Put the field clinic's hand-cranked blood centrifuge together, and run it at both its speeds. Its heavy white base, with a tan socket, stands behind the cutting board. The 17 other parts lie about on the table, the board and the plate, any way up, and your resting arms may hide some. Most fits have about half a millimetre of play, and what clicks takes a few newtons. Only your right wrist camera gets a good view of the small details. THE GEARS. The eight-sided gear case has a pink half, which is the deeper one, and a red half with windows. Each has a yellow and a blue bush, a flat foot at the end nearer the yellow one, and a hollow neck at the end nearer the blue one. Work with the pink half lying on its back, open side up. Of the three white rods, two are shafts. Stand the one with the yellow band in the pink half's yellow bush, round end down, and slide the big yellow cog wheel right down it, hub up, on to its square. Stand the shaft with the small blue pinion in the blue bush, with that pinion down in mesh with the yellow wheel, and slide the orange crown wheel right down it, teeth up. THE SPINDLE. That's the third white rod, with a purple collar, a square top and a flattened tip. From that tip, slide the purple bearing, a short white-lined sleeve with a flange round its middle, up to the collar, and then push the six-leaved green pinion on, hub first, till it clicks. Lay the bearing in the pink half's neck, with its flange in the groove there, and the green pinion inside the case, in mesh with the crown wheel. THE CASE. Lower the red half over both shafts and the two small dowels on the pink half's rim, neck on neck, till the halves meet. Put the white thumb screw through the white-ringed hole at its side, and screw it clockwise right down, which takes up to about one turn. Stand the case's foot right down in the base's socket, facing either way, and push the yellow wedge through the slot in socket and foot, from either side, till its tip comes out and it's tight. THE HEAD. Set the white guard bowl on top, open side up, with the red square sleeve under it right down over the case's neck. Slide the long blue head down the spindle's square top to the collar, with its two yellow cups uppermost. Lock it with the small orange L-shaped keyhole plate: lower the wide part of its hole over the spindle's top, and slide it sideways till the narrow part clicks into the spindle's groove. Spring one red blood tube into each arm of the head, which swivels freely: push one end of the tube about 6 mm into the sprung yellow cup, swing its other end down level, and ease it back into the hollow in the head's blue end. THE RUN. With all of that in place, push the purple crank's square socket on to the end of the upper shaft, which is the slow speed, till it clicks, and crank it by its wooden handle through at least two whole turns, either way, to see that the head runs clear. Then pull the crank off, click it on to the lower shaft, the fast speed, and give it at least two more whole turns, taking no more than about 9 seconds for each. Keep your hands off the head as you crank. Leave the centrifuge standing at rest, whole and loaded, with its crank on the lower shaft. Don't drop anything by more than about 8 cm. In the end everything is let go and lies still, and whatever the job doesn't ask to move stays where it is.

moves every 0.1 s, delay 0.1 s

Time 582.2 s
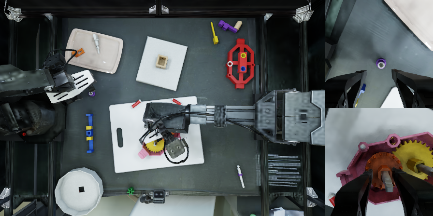C588 R507663232522591464415500447031 L430663269500600501413501451045

R487458515
R488451518500502503500
R489447517500503503500
R502446508498504503500
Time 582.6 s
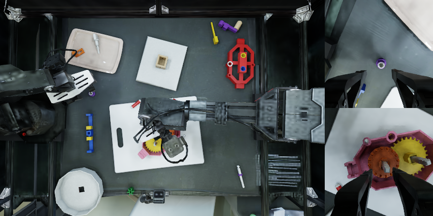C588 R506654235524590464415501447031 L430663269500600501413501451045

R513447499496506502500
R524458491495507502500
R532471487494506501500
R534478484495506501500
